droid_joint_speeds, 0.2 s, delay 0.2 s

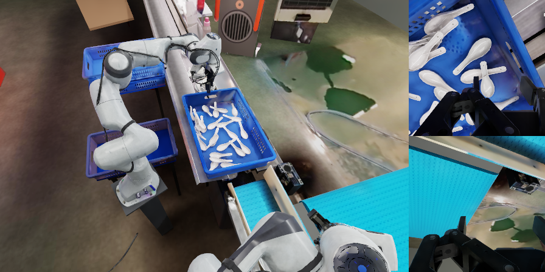R joints -3 -64 -8 -160 -4 127 -8, 354 -362 404, 52 0 -85, 0 100 0, 88. L joints -99 -56 99 -101 61 103 38, 601 533 184, 0 4 -100, 80 60 3, 59. Camera -19 -244 1051, 35 47 -81, 80 -59 0

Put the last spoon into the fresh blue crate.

[0.00, 0.00, 0.00, 0.00, 0.00, 0.00, 0.00, 0.00, 0.44, 0.01, -0.16, -0.29, 0.03, 0.03, 0.14, 0.33]
